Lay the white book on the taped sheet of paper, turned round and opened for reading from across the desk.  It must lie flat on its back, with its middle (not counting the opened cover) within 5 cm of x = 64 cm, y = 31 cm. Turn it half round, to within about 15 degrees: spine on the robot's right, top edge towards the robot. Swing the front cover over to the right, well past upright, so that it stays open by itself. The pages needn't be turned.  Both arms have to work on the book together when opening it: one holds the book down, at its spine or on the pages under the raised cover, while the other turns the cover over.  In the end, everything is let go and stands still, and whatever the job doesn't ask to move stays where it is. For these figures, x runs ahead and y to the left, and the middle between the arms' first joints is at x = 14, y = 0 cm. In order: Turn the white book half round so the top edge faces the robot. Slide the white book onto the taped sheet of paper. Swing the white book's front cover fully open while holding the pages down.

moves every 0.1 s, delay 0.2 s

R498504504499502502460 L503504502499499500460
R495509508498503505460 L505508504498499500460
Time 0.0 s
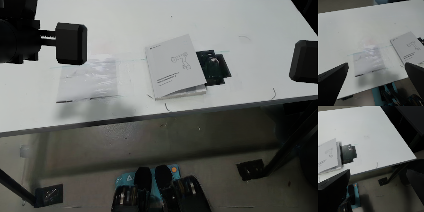C555 R582584338508563577599500490085 L456582351509562578599500488086

R494511509498504506460 L506512505497499500460
R494511510498504506460 L506511505497498500460
R493511510498503506472 L506510505497498499472
R496508507498503504485 L504507504498498499485
R496507507498503504500 L504508503498499500500
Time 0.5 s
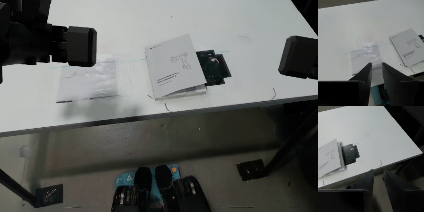C555 R579589342507566574598509483000 L460588353508566575600500490000

R495509508498503505500 L505509504498499500500
R494510509498504506500 L506511505497499500500
R493510510498504506500 L507510506497498500500
R494510510498504506500 L507510505497498500500
R496507507498503504500 L504508504
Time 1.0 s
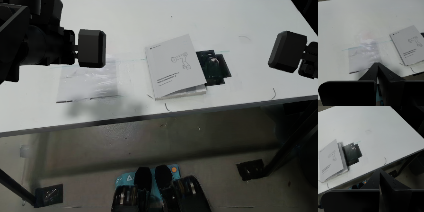C555 R577593346506569572596516477000 L462592355506569572600499492000

R495507506498503504500 L504507503498499499500
R494509508498503505500 L505508504
R494511509498504506500 L506511505497498500500
R495511509498504506500 L507511505497498500500
R494511510498504506500 L506510505497498499500
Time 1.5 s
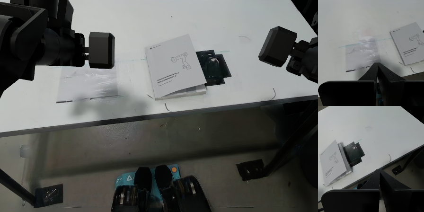C555 R574598350505572569592523469000 L465597357505572569600499494000

R495508507498502504500 L504507504
R495507507498503504500 L504508504498499500500
R495508509498504505500 L506509504498499500500
R494511510498504506500 L507511505497499500500
R494511509498504506500 L506510505497498500500
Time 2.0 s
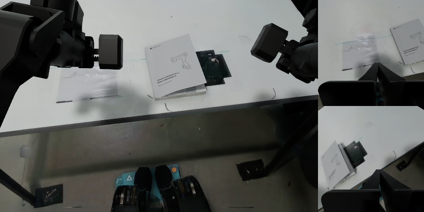C555 R572602354503575567589529464000 L468601359504575566600498496000

R494510509498504506500 L505510505497498500500
R496507507499503504500 L504506503
R495507507499502504500 L505507503499499499500
R494509508498503505500 L506508504498499499500
R493511510497504506500 L506510505497498500500
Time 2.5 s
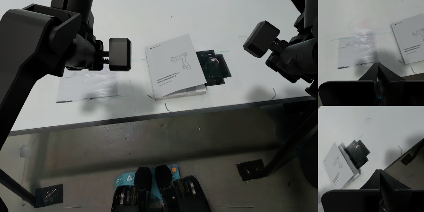C555 R569606358501576565584535458000 L470606361503577563600498498000

R494511510498504506500 L507511505497498500500
R494511509498503506500 L506509506498498499500
R495508507498502504500 L504506504
R495506507499503504500 L504507504498499500500
R494509508498504505500 L505508504498499500500
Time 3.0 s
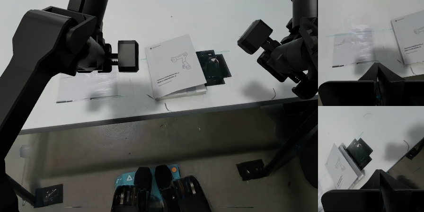C555 R567611362497579562577541451000 L474611363501580560600497501000

R494511509498504506500 L506511505497498500500
R494510510498504506500 L507510505497498500500
R494510510498504506500 L506510505497498499500
R495507507499503505500 L504507504
R495508506498503505500 L505507504498499500500
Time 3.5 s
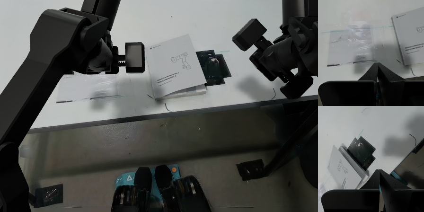C555 R564616366495580559570546445000 L477616365500583556600498504000

R494508508498503505500 L506508504
R494510509498504506500 L507510505498498499500
R494511510498504506500 L506510505497498499500
R494510510498504506500 L506510505497498500500
R496508507498503504500 L504507503
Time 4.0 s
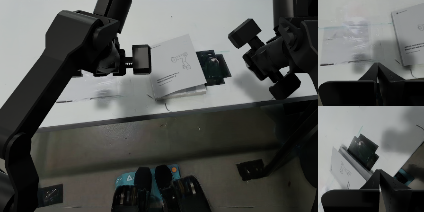C555 R561620370491581557562550439000 L479621367499585553600497506000

R495507507498502504500 L504507504498499500500
R494509509498503505500 L505508505497498499500
R494510509498504506500 L507510505497498499500
R494510509498504506500 L506510504
R494510509498504506500 L506510505498499500500
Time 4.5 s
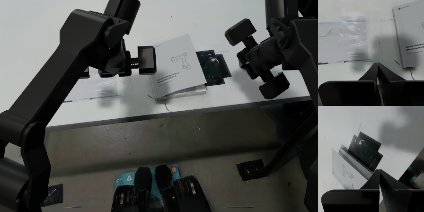C555 R559625374488583555554552434000 L482625369498587549600498509000

R496508507498503504500 L505507504
R496507507498503504500 L504508504497499500500
R495508509499503505500 L505508504497498499500
R493510509498504506500 L506509505497498499500
R493510509498504506500 L507510505498499499500
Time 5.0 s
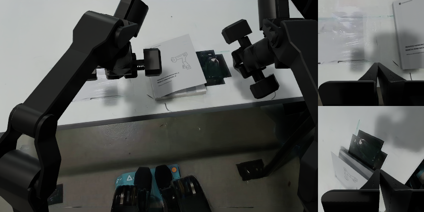C555 R557629378484583554545554429000 L484630371497589545599498510000

R494511509498504506500 L507510505498498500500
R495507507498502504500 L505507504
R495508507498503504500 L505507504498499500500
R494508508498504505500 L505509504497499499500
R494509508498504506500 L506509505497499499500
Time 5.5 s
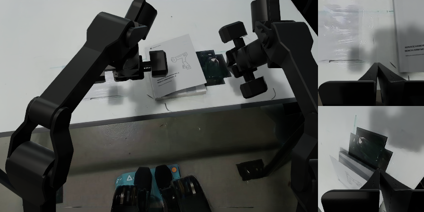C555 R554634382481583552536555425000 L488634373496591542599498513000

R495509508498503505500 L505508505498498500500
R495508508499502505500 L505507503
R496507507499503504500 L505507503498499500500
R497506505499502503500 L503505503
R497505505499502503500 L503505503
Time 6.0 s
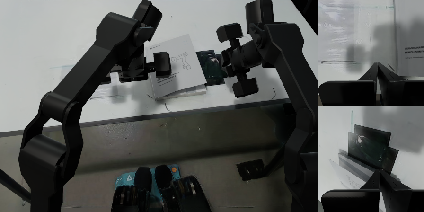C555 R551638386476583551526556421000 L490639375496593537599499514000

R497505505499502503500 L502505502499499500500
R497505505499502503500 L502504503
R497504504499502502500 L503504502499499499500
R497504503499501502500 L503504502
R498503503499501502500 L502503502499499500500
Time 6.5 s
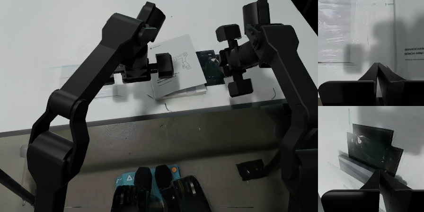C555 R550640388475583551521556420000 L491641376496593536599499516000

R498503503 L503503502
R498503504500501502500 L502502502499499500500
R498503503 L502503501
R498503502499501502500 L501502501
R498503502499501502500 L502503501499500500500
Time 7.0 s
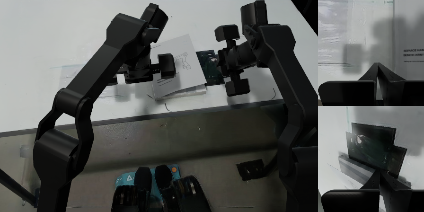C555 R549642390473582550518556419000 L493643376495594534599499517000

R498503502 L502502502
R498503503499502502500 L502503502
R498502502 L502502502499499499500
R498503502 L501503502
R498503503499501502500 L502502501
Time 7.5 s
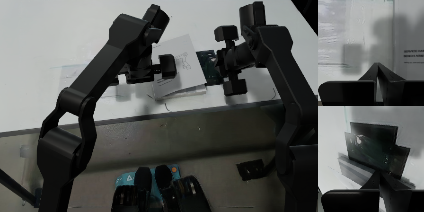C555 R548643391472582550514555418000 L493644377495594533599499517000

R498502503 L502502501
R499501501
hold
hold
hold
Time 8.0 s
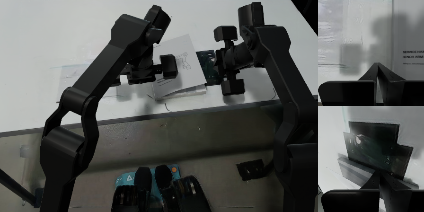C555 R548644392471582549513554417000 L494645377496595532598499518000

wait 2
R499502500 L500502500
R499503500 L500502501499500500500
R498504500499500500500 L501503500
R498503500 L501503500498500500500
R498503500499500500500 L501505501
R498505499 L501504501
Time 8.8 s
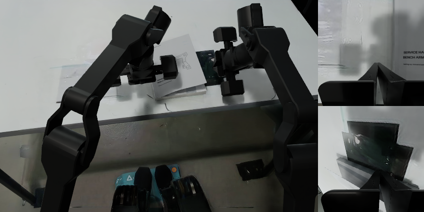C555 R547645392471582549513554417000 L494647378495595531598499518000

R497503500498500500500 L501504501499500499500
R497504499 L501504500
R498503500 L501503500499500500500
R498505500499500499500 L501504500
R498504500 L501504500499501500500
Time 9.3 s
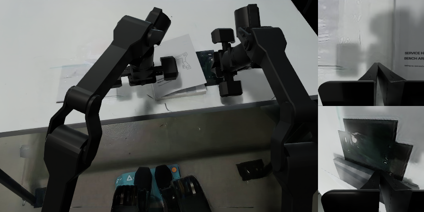C555 R546647392471583547513552416000 L495649378496596529598499518000

R498505500 L501503500
R497504499498500500500 L501504500498500500500
R498503500 L502504500
R498503500 L502504500
R499504500 L501504500
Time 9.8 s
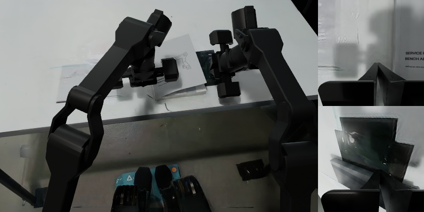C555 R546648392472584546513551415000 L495651378496596527598499518000

R499505500499500499500 L501503500
R499505499 L501504500499500499500
R499503500 L501504500
R497504500 L501505500
R498502500 L500505500
